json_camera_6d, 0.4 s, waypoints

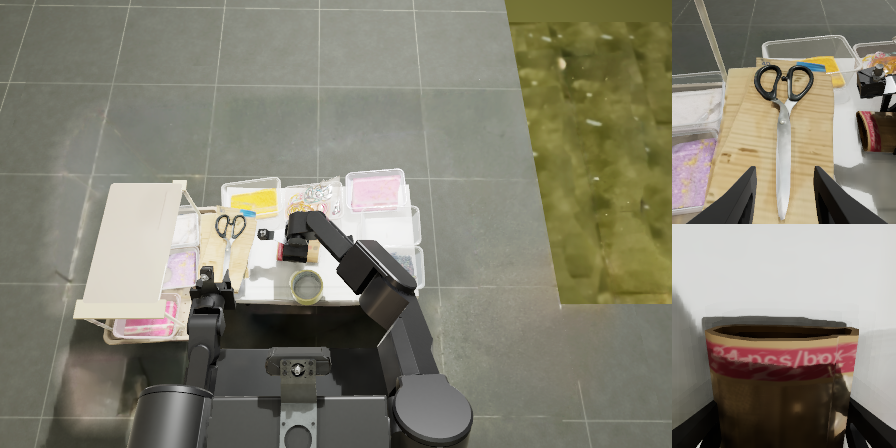R -119 71 1373, -15 37 92, 5 -92 38, 71. L -293 126 1198, -1 -62 79, 100 1 1, 35. Camera 1311, 1 -38 -92
{"right": {"position": [-0.119, 0.071, 1.373], "rotation": [-0.988, -0.105, -0.117, 0.053, -0.923, 0.381], "gripper": 0.071}, "left": {"position": [-0.293, 0.126, 1.198], "rotation": [0.016, -0.786, -0.618, 1.000, 0.009, 0.015], "gripper": 0.035}}

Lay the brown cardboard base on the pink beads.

{"right": {"position": [-0.122, 0.063, 1.350], "rotation": [-0.987, -0.111, -0.120, 0.057, -0.921, 0.384], "gripper": 0.068}, "left": {"position": [-0.293, 0.126, 1.198], "rotation": [0.016, -0.786, -0.618, 1.000, 0.009, 0.015], "gripper": 0.036}}
